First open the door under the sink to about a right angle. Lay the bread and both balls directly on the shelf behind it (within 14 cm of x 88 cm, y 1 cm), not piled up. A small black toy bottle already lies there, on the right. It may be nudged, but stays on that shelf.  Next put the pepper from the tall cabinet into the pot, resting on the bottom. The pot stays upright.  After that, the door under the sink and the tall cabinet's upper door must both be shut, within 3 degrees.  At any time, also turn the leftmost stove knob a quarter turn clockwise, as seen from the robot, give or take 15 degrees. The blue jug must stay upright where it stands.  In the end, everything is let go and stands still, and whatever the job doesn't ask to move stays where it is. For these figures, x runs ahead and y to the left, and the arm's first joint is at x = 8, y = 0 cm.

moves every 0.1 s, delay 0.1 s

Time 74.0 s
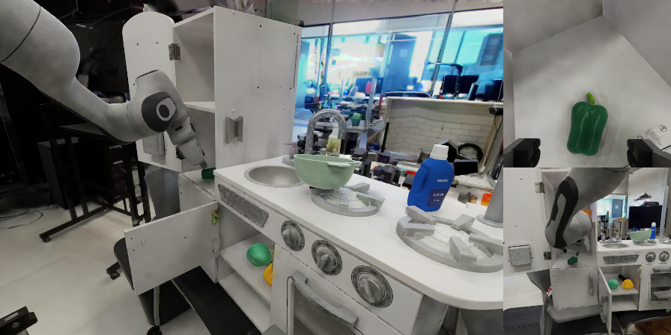C519 R462559440541586529527519406064e400477323

R508522505501509502500
R511527507501511502500
R512527510501509501500
R513526511502506500500
R511521511501503499500
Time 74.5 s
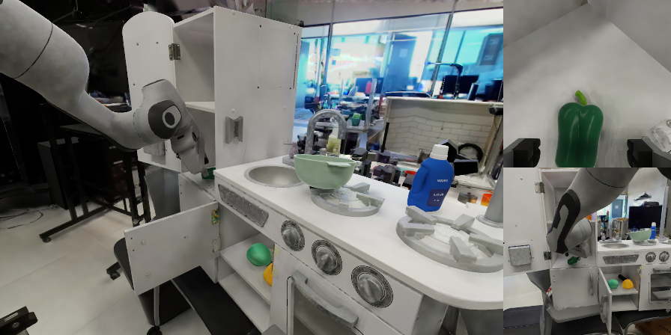C519 R464566440541588525516521403064e404483324

R509517510
R505510508
R503504507
R501501505
R501499504
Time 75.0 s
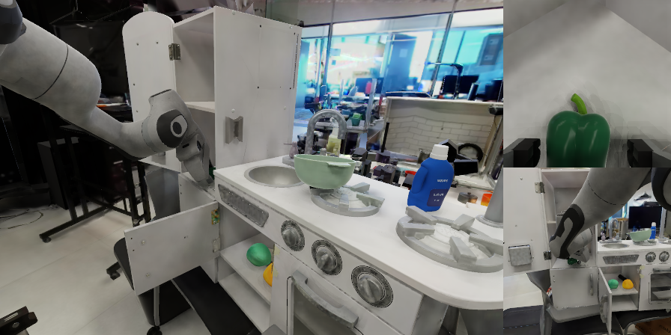C519 R467571442541588525514521403064e409491324

R501499503500500499495
R501500502500500499495
R501500501500500499493
R501501500500500499493
R500501500500500500493
